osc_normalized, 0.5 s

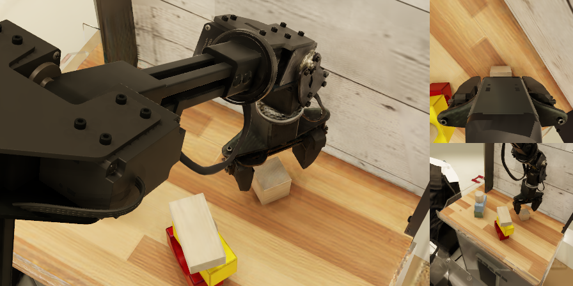R 345 -32 47, 2 0 -100, 80 -60 2, 52. Camera 17 -154 612, 48 27 -84, 49 -87 0

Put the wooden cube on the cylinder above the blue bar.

[0.017, -0.001, -0.089, 0.000, 0.000, 0.000, -1.00]
